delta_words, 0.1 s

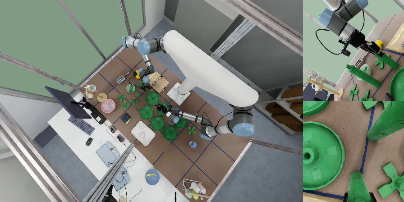R -59 1376 438, 0 100 0, -84 -1 54, 41. L 67 1248 178, -74 21 64, 49 82 30, 88. Camera 1503, 0 98 17, 100 0 0

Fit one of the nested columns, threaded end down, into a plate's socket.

R up 28 near 1 close 40 L right 0 close 1
